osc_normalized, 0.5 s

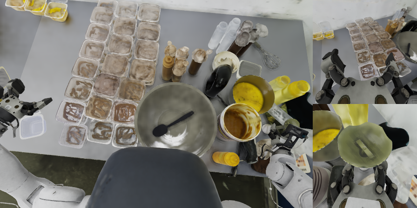R 355 -588 98, 86 -30 -42, -33 -94 1, 58. L 354 444 343, 88 -38 -30, -39 -92 1, 121. Camera 192 -2 907, 26 3 -97, 11 -99 0

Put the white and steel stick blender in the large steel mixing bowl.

[0.004, 0.003, 0.003, 0.009, -0.003, -0.001, 0.99, 0.000, 0.000, 0.000, 0.000, 0.000, 0.000, -1.00]
